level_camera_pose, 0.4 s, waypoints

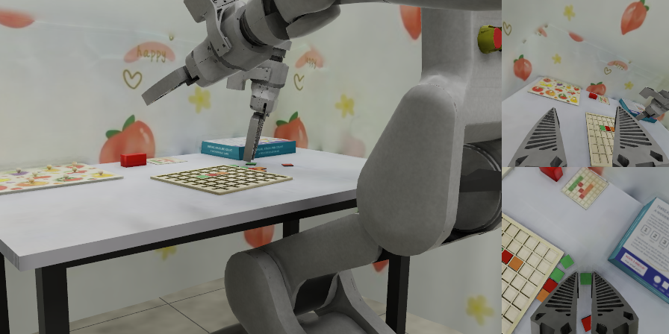R -1 206 1327, -21 98 4, 19 0 98, 28. L -123 24 926, -54 34 77, 69 -34 64, 119. Camera 230, 0 18 98, 100 -1 0
R500551582479598504519500598028 L469506481446534577569466564119

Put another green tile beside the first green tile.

R500554582479598504519500598029
